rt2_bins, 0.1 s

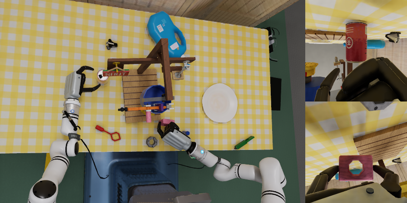R 340 -54 82, 72 7 -69, 11 97 22, 61, tips -6 61 135, -6 140 142, -14 89 85, -32 88 81, -51 93 79. L 538 266 100, 38 -89 -26, 92 39 0, 62, tips 13 56 135, 15 136 143, 20 86 84, 37 87 77, 56 94 73. Camera 347 258 1032, 10 -25 -96, -1 -97 25

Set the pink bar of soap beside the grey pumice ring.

0 126 135 125 121 120 137 215 128 128 128 128 128 128 128 128 128 128 128 128 128 128 128 128 128 128 128 128 128 87 128 128 128 128 128 128 128 128 128 128 128 128 128 128 128
